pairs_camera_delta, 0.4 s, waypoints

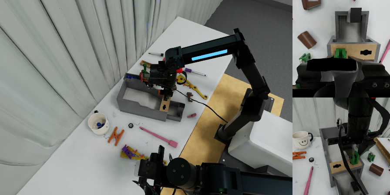R 108 -19 877, 2 52 85, -26 83 -50, 32. L -28 242 546, -84 15 52, -17 84 -52, 44. Camera 874, -1 -52 -86

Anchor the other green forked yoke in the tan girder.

R: position x=-11 y=-38 z=-24 rotation rx=-0.5 ry=-6.7 rz=+3.4 grip=+5 | L: position x=+1 y=+0 z=+0 rotation rx=-0.1 ry=+0.1 rz=-0.4 grip=+1
